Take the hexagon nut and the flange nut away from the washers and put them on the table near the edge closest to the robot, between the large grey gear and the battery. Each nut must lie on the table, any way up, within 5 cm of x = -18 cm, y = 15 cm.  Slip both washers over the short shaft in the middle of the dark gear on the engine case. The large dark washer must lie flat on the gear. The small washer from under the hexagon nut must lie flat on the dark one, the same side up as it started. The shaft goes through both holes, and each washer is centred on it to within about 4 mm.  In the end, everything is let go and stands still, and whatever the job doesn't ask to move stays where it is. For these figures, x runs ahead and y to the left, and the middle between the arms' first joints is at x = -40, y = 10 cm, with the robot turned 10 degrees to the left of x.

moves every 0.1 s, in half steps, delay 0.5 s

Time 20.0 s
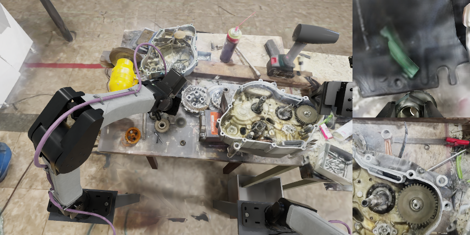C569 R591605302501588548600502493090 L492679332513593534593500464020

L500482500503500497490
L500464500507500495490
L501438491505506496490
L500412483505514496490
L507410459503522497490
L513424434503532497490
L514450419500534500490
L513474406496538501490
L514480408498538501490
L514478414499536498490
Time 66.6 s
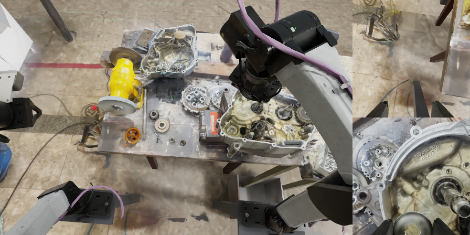C569 R551615315526593526576497435028 L404620300496591540600500509030

R589452475516506498490
R569452480519504500490
R565456479519502500490
R567464478516502498490
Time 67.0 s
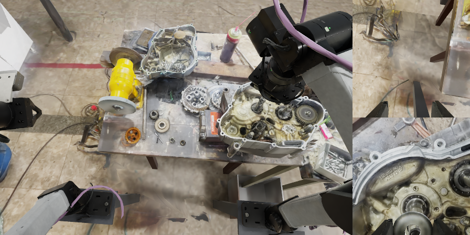C569 R563614312529593523572495430028 L404620300496591540600500509030

R577470479516504498490
R578482481518502498490
R561488487519494500490
R546490492522492501490
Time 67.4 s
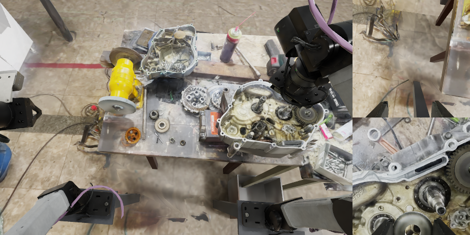C569 R573613309532593520568492427028 L404620300496591540600500509030

R527478505526490501490
R517478511528492501490
R511480513527492499490
R510482511525494500490
